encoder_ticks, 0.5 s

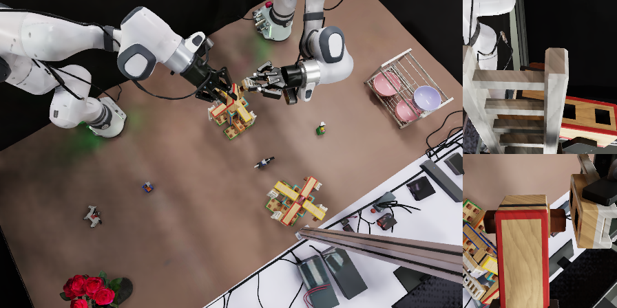R joints 49 -18 3 -123 -34 150 -81, 416 -51 552, 67 41 -62, 15 74 65, 31. L joints -28 1 2 -119 -98 93 -55, 402 40 535, -31 -95 9, 95 -31 7, 32. Camera 724 -233 1329, -19 12 -97, 53 85 0
2603,1845,2078,649,1667,3755,1131,31,1724,2064,2068,696,936,3110,1420,32

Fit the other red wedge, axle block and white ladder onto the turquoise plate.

2603,1845,2078,649,1667,3755,1131,0,1723,2051,2061,678,917,3132,1427,0
